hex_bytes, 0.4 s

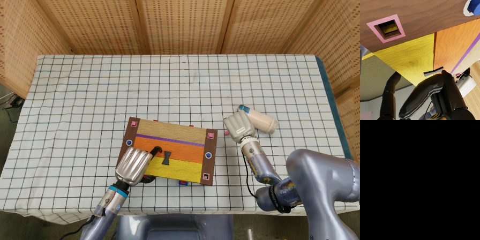R 194 753 259, -13 99 1, -38 -6 92, 18, tips -20 101 105, -40 119 134, -40 85 90, -52 87 72, -66 87 59. L -86 695 122, 69 72 1, 27 -28 92, 79, tips 21 83 126, 38 147 139, 33 85 81, 45 87 64, 61 89 53. Camera 850, -1 93 38, 100 1 0

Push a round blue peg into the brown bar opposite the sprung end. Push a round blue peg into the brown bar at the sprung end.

7D787F9758096827CFC2C80080080080080080080080080080080080080080080080C8238088008008002E68037F480A800800800800800800800800800800800800
